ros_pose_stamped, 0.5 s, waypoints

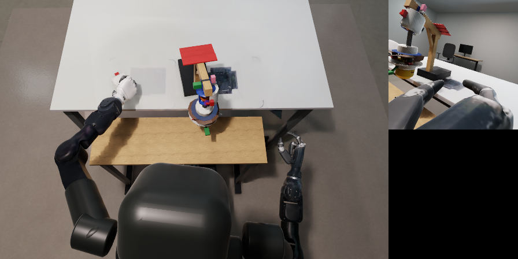R 380 -377 144, 77 62 14, 59 -78 21, 25, tips -1 90 168, 6 138 173, -6 102 117, -26 105 118, -44 107 116. L 631 311 47, 64 46 -61, 58 -81 0, 87, tips -7 55 180, -6 159 187, 9 98 122, 27 101 123, 45 104 119. Camera 12 -37 1085, 37 1 -93, 4 -100 0
right_pose: {position: {x: 0.3800, y: -0.3768, z: 0.1444}, orientation: {x: -0.591, y: -0.281, z: -0.736, w: 0.174}}
right_gripper: {position: 0.0254}
right_thumb: {thumb_x: -0.0014, thumb_y: 0.0897, thumb_z: 0.1682}
right_index: {index_x: 0.0059, index_y: 0.1379, index_z: 0.1732}
right_middle: {middle_x: -0.0064, middle_y: 0.1024, middle_z: 0.1175}
right_ring: {ring_x: -0.0260, ring_y: 0.1049, ring_z: 0.1178}
right_little: {little_x: -0.0441, little_y: 0.1073, little_z: 0.1161}
left_pose: {position: {x: 0.6309, y: 0.3107, z: 0.0465}, orientation: {x: -0.856, y: -0.275, z: -0.418, w: 0.132}}
left_gripper: {position: 0.0865}
left_thumb: {thumb_x: -0.0067, thumb_y: 0.0550, thumb_z: 0.1799}
left_index: {index_x: -0.0058, index_y: 0.1587, index_z: 0.1868}
left_middle: {middle_x: 0.0094, middle_y: 0.0982, middle_z: 0.1217}
left_ring: {ring_x: 0.0266, ring_y: 0.1011, ring_z: 0.1235}
left_little: {little_x: 0.0446, little_y: 0.1042, little_z: 0.1194}

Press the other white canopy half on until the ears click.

right_pose: {position: {x: 0.3800, y: -0.3767, z: 0.1443}, orientation: {x: -0.591, y: -0.280, z: -0.736, w: 0.174}}
right_gripper: {position: 0.0318}
right_thumb: {thumb_x: -0.0014, thumb_y: 0.0903, thumb_z: 0.1680}
right_index: {index_x: 0.0059, index_y: 0.1373, index_z: 0.1730}
right_ring: {ring_x: -0.0260, ring_y: 0.1049, ring_z: 0.1176}
right_little: {little_x: -0.0441, little_y: 0.1073, little_z: 0.1160}
left_pose: {position: {x: 0.6467, y: 0.3252, z: 0.0310}, orientation: {x: -0.854, y: -0.279, z: -0.418, w: 0.134}}
left_gripper: {position: 0.0852}
left_thumb: {thumb_x: -0.0067, thumb_y: 0.0554, thumb_z: 0.1800}
left_index: {index_x: -0.0058, index_y: 0.1584, index_z: 0.1869}
